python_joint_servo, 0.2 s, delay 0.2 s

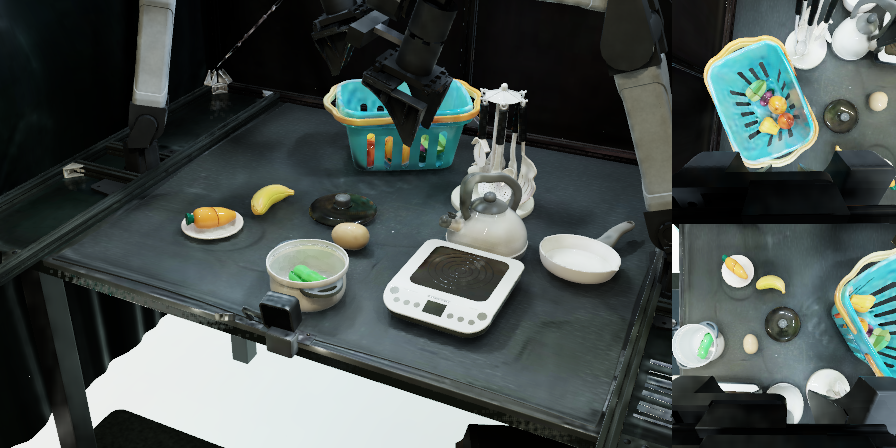R joints -10 112 113 -72 0 0, 14 -61 171, 2 33 -94, 100 -3 1, 70. L joints 41 101 103 -72 6 24, 184 154 193, 8 -35 -93, -99 -11 -5, 38. Camera -1070 -435 656, 79 37 -49, 42 -91 -1
right.servo_j([-0.173, 1.950, 1.968, -1.252, 0.007, -0.004])
right.gripper.move(0.070)
left.servo_j([0.707, 1.759, 1.802, -1.260, 0.110, 0.421])
left.gripper.move(0.038)

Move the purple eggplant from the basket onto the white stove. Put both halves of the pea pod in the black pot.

right.servo_j([-0.082, 1.915, 1.814, -1.127, 0.013, 0.035])
left.servo_j([0.740, 2.022, 2.111, -1.340, 0.217, 0.792])
